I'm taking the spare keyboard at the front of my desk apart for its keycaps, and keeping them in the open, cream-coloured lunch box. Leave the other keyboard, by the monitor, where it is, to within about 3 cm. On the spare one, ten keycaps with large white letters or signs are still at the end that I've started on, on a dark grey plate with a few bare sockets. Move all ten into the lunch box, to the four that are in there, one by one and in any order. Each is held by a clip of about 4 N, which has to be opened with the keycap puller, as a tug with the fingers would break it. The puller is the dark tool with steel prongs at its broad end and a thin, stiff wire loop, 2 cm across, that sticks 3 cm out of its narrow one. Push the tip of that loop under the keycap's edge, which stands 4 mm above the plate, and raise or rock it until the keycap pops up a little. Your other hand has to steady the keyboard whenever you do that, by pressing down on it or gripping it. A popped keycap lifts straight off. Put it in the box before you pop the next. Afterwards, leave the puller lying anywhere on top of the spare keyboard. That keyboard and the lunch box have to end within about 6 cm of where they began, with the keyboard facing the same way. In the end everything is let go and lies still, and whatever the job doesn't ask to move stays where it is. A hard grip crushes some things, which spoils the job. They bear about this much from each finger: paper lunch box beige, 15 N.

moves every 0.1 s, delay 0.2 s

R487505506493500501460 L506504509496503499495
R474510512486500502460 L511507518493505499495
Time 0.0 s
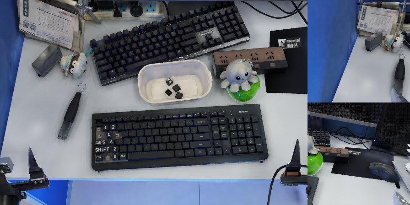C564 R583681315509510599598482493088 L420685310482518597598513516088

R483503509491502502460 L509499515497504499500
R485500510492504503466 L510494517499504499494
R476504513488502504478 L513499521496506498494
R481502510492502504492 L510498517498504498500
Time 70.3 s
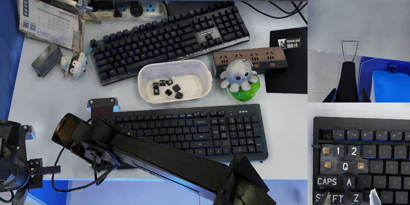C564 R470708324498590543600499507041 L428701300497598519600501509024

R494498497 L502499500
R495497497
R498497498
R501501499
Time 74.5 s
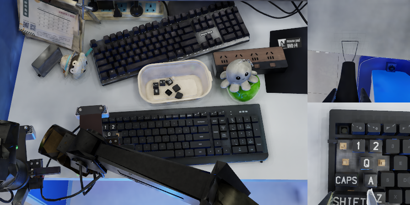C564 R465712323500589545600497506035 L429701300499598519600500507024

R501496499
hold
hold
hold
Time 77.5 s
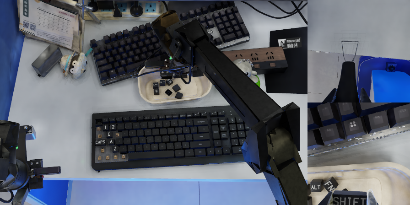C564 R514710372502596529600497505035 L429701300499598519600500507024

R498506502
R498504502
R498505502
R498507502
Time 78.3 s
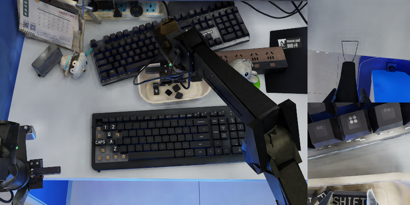C564 R514716372501596530600497505037 L429701300499598519600500507024

R498501501
R499502501
R499503501
R499502501
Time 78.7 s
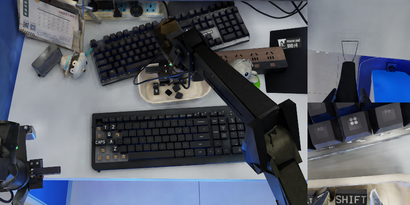C564 R514716372501595530600498505042 L429701300499598519600500507024

R499502500
hold
hold
hold
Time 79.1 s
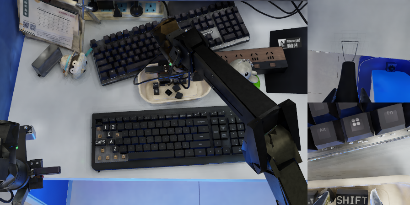C564 R513716372500595530600498506042 L429701300499598519600500507024

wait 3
R501486500 L515500502
R501471499 L530500503
R501467498 L531501504
R505476485499500500490 L530501505500496501490
R509485473498500499490 L533500506500497501490
R507485474500500500494 L530500505501497501490
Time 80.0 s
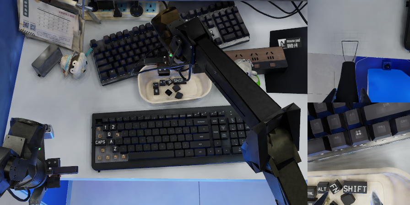C564 R513707372500595530600499506040 L439701301500598518600499504024

R505485475503500502487 L530500505501497501490
R508493470502500501488 L533500505501497501490
R507495472502501501493 L531500505501497500490
R507495473502501501488 L530500505501497500490
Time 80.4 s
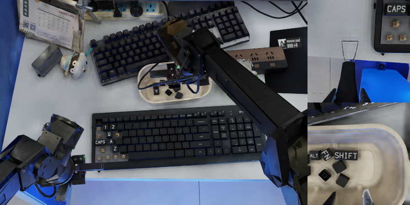C564 R518704361500596528600498507024 L452701302500598517600500504024

R509495470502501501489 L533500506501497501490
R509496472502501500494 L531500505
R507503476503501500491 L525504505502498501490
R506510480503501500491 L519506504
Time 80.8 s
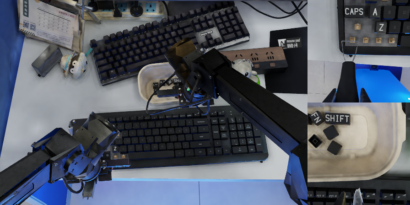C564 R521704348500596528600498507009 L465701304500599517600499505024

R506511483 L516507504
R503504491 L510504504
R501505498 L503504503
R500508502 L500505502
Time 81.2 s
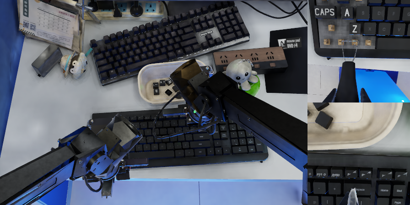C564 R524708340500596528600498508000 L473703305499598518600500506024

R500509501 L499506502
R500509501 L498506501
R501508501 L498504501
R501507501 L498504501
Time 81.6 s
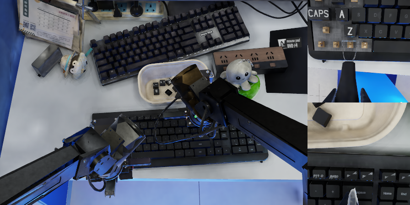C564 R524711340499595530600499507000 L474705305500598518600499506024

R501507501 L498505501
R501508501 L498506501
R501506501 L498505501
R501505500 L498504501
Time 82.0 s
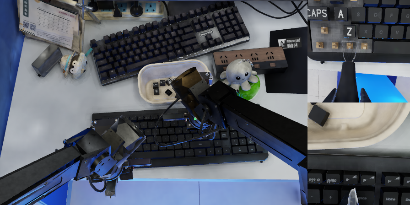C564 R524713340499595530600499507000 L474706305500598518600499506024

R502506499 L497503501
R502506498 L497502501
R502506498 L497501501
R502506498 L498501501
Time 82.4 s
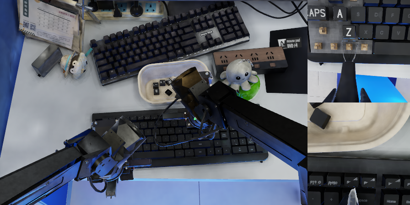C564 R524713340499595531600499507000 L474707306500598518600499506024

R502506499 L498501500
R502506498 L498501500
R502506498
R502506498
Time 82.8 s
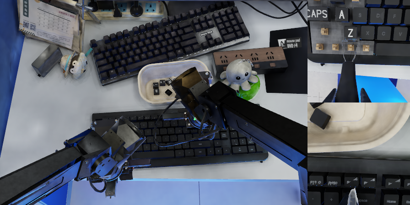C564 R524713340499595532600499507000 L474707306499598519600500507024

R502506498
R502506498 L500500502
R502506498 L500500504
R502506498 L500500506
R502506498 L500500506
R502506498 L501500504499500502490
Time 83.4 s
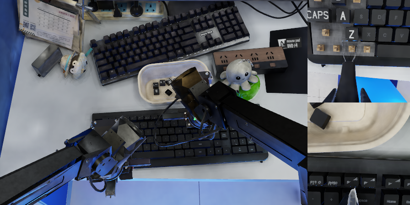C564 R524713340499595532600499507000 L474707306498598519600500507024

R502506498 L502500502499500505490
R502505498 L503500502500500511490
R502506498 L505500503500500515490
R502506498 L505500503500500517490
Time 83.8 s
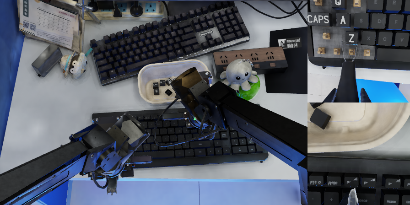C564 R524713340499595532600499507000 L474707307493598517600506507024

R502506498 L505500502500500517490
R502506498 L505501503500499516490
R502506498 L505501503500499516490
R502506498 L503501502500499510490
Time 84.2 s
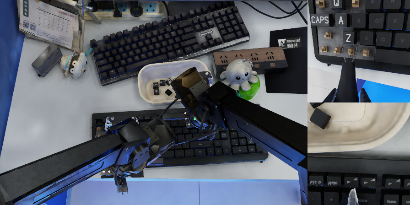C564 R524713340499595532600499507000 L476707307472595516596528506024

R502506498 L501501502501500504490
R502506498 L498501500501500493490
R502505498 L495501498501500486490
R502506498 L495501495500500482490
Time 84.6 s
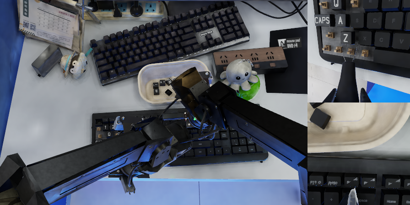C564 R524713340499595532600499507000 L477707307462591516592538506024

R502506498 L497501493500500482490
R502506498 L499499493500501482490
R502506498 L499498495500501482490
R502500498 L499494496499501486490
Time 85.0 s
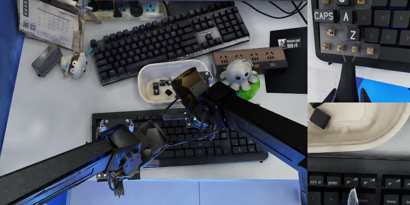C564 R524713340499595532600499507000 L474707306481596518598518509024

R502494498 L500491497499502490490
R490486494499501499521 L500489497499502495490
R478479491500501500521 L501487497499501497490
R475480490501501500515 L501488497
